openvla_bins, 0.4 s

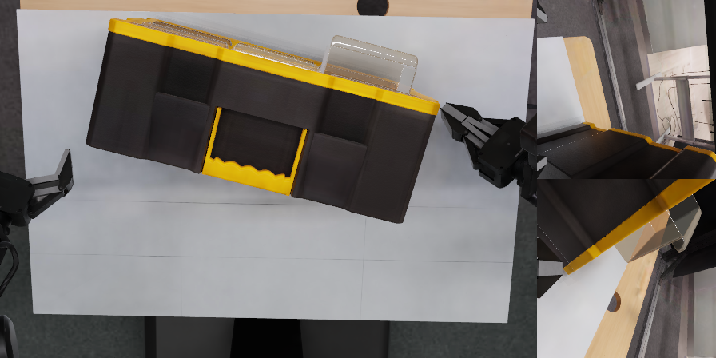R 263 -90 1064, -66 -57 50, 71 -68 16, 0. L -312 -63 977, 25 -88 39, 95 30 6, 107. Camera 1173, 0 21 -98

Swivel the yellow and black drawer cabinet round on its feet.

92 80 138 109 130 79 0 128 128 128 128 128 128 255
